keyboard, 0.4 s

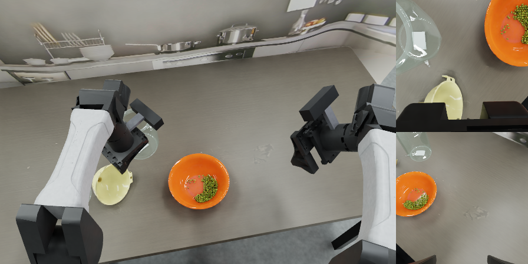R 257 611 368, -47 74 48, 70 -1 71, 74. L -201 676 359, 11 99 10, 72 -1 -70, 11. Camera 824, 0 82 58, 100 0 0

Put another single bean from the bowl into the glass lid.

L> d43 f10 w12 i1 e4
